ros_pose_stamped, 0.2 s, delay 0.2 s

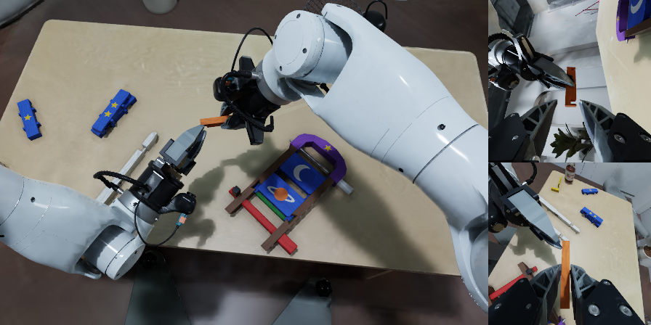R 510 24 189, 3 53 -85, 93 29 21, 11. L 480 70 183, 87 -46 17, 22 4 -98, 35. Camera 181 -62 745, 41 7 -91, 17 -99 0
right_pose: {position: {x: 0.5101, y: 0.0238, z: 0.1886}, orientation: {x: -0.548, y: -0.789, z: -0.237, w: 0.146}}
right_gripper: {position: 0.0113}
left_pose: {position: {x: 0.4801, y: 0.0695, z: 0.1826}, orientation: {x: -0.292, y: 0.573, z: -0.629, w: 0.437}}
left_gripper: {position: 0.0346}

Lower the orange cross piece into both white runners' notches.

right_pose: {position: {x: 0.5042, y: 0.0640, z: 0.1568}, orientation: {x: -0.614, y: -0.739, z: -0.233, w: 0.147}}
right_gripper: {position: 0.0000}
left_pose: {position: {x: 0.4484, y: 0.1323, z: 0.1750}, orientation: {x: -0.369, y: 0.599, z: -0.585, w: 0.403}}
left_gripper: {position: 0.0360}
